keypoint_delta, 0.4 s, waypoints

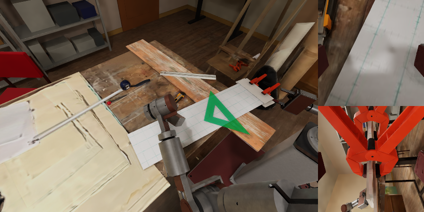R 767 717 641, -85 -4 53, -8 100 -5, 84. L 91 671 459, 41 77 50, 77 0 -64, 81. Camera 725, 0 79 61, 100 0 0

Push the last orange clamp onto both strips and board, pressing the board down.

R502501499500494499498503500 L500493500503499497497500503
